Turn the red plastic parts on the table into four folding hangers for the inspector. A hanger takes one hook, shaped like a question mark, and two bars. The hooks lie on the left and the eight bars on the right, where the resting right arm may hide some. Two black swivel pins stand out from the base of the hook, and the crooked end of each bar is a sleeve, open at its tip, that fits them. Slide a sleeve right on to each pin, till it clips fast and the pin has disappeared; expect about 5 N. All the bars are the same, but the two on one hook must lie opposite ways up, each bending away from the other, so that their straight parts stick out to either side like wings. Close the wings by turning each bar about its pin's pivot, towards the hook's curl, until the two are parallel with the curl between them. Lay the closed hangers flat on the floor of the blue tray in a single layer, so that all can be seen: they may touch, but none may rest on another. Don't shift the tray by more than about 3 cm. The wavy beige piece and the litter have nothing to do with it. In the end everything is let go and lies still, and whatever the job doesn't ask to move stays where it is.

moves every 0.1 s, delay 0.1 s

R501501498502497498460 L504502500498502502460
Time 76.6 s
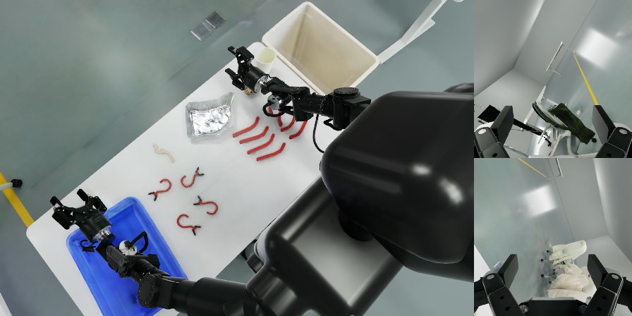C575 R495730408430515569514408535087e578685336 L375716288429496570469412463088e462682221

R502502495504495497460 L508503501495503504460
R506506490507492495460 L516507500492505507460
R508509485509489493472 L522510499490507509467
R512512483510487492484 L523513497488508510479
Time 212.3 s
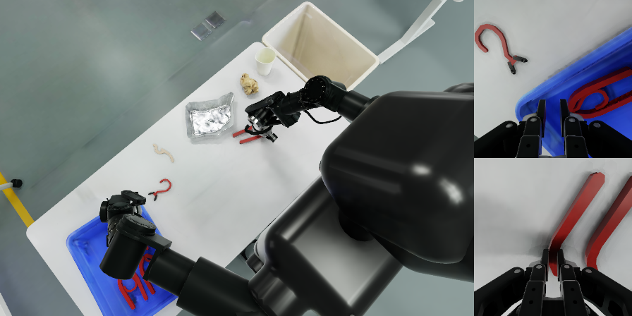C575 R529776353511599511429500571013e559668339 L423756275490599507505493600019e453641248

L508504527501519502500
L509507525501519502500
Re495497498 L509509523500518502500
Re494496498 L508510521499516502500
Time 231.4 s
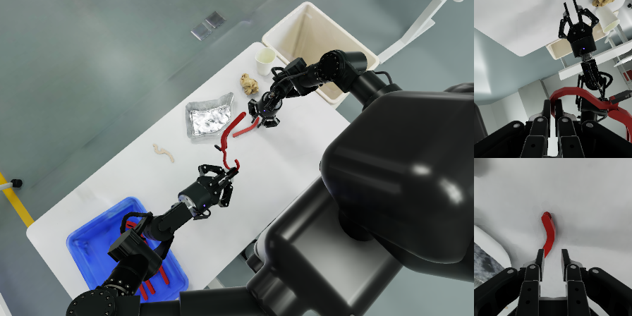C575 R522766356474596491577515438025e567655351 L500702296565546560546539420008e448626217

R503502500 L499498499e499505492
Le499505493
L499502498
hold
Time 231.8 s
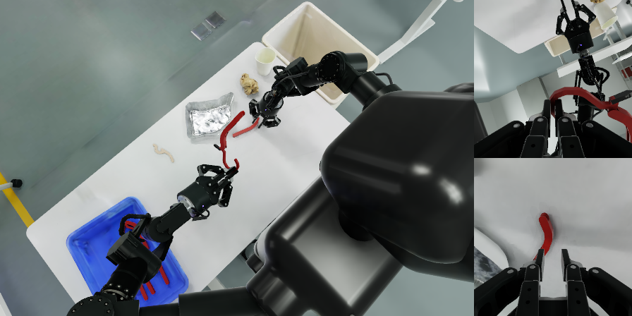C575 R523767356473596489577514438025e568657351 L500700296565545561547539421008e448627215

hold
hold
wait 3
R498505504 L500498499502498497494
R495509507500498500500 L500496499504497495494
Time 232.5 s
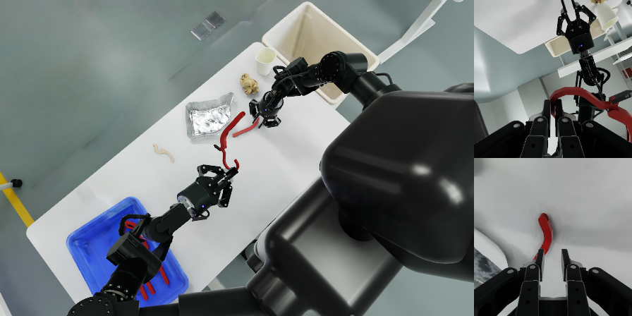C575 R523768357474596489577514438025e568658350 L500700296565543562548540422008e448627214

R494512505 L498488497507496492494
R495513504500498500500 L496479495509495490494
R498512501 L494476494508494490494e503509473
R499512499 L494475494508494490494e504510472
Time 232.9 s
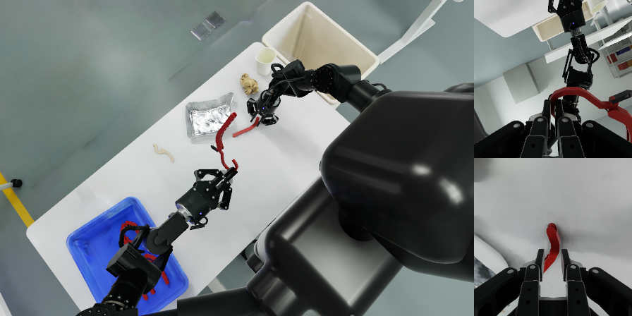C575 R521772360474596489579514441025e566665346 L500692295566527570557543430008e448630208

R499510497 L493480491506494490494
R499509497 L494482493505495492494
R499505498 L496489497503497496494
R499502498500500500474 L497491496502498496494
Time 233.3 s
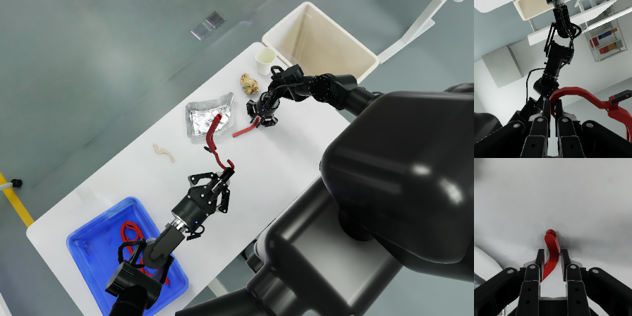C575 R522775360474596489579514441025e566670343 L499685293564515575565541436008e450632200

R498501499500500500474 L498487497504498495494
R499501499500500500487 L497495496502497496494
R499500499500500500487 L498498495501497496494
R499500499500500500487 L499493497502498496494
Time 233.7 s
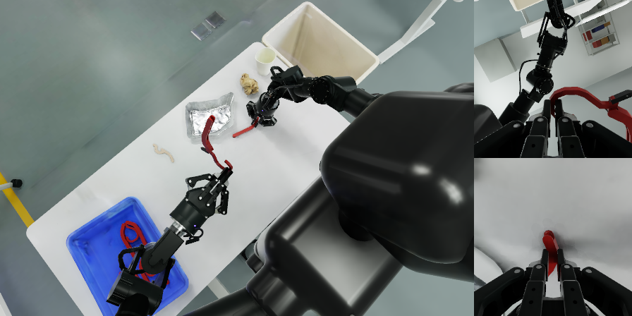C575 R521775360474596489579514441013e566670343 L498680293562508578569542441008e451635195

L499496496501498495494
L498495497502498496494
L499497497502498495494
L499497497502498495494
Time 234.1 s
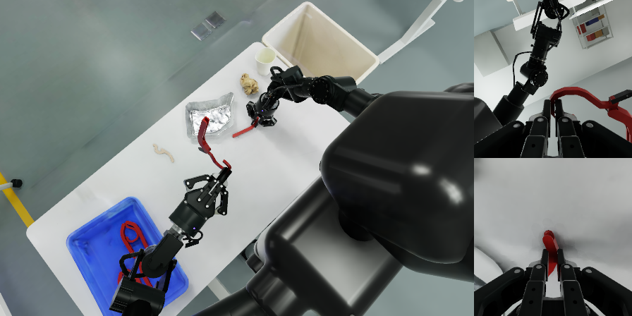C575 R521775360474596489579514441013e566670343 L497677292561501579572541444008e453639191

L500500497500498496494
L500500498502498495494
L499497499504497495494
L500504498501498495494
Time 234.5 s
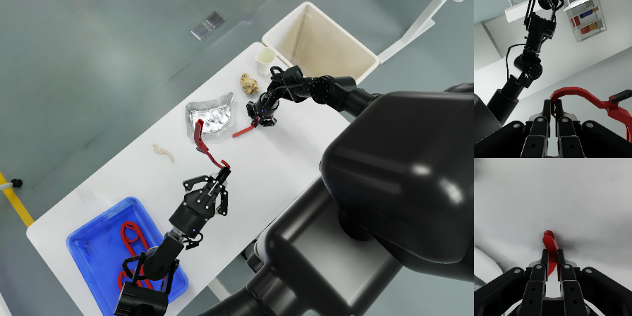C575 R521775360474596489579514441013e566670343 L497675292559496581575540447008e455643188

L501503499e503508497
hold
hold
hold
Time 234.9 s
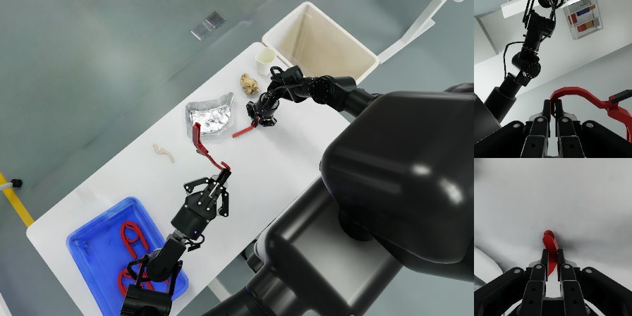C575 R521775360474596489579514441013e566669344 L497676291558494581577538448008e456647186

hold
R500490499
R500480499
R497466498499503500490
R493458495498505499490
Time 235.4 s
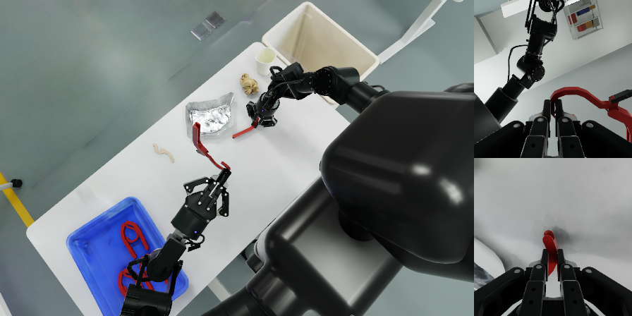C575 R521771358475596488579513440013e566663347 L497676291558494581577538448008e456647186

R486453486495510498490
R481453480493514498490
R480457478491514498490
R482462480490515497490
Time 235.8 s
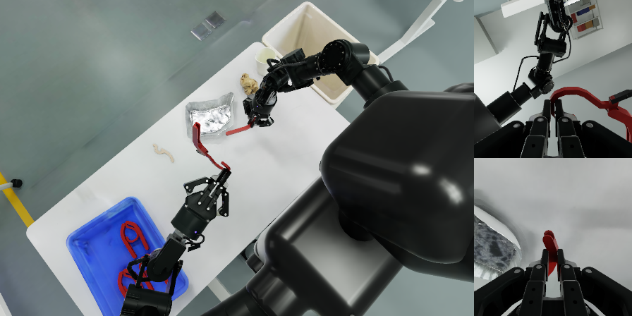C575 R515751349476595482566502425013e566646352 L497676291558494581577538448008e456647186

R482465482490515498490
R482467482489515498490
R483469483489515498490e497484499
R483469483489514499490e498485499
